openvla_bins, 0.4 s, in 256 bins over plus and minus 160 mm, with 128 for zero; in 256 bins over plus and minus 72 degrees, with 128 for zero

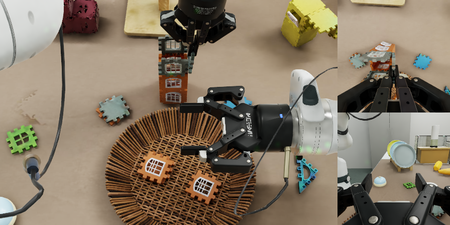R 22 26 774, -100 1 0, -1 -86 51, 72. L 43 -116 901, -8 51 86, 100 3 8, 6. Camera 867, 0 -51 -86

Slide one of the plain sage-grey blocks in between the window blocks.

128 128 128 128 128 128 210 128 128 128 128 128 128 0
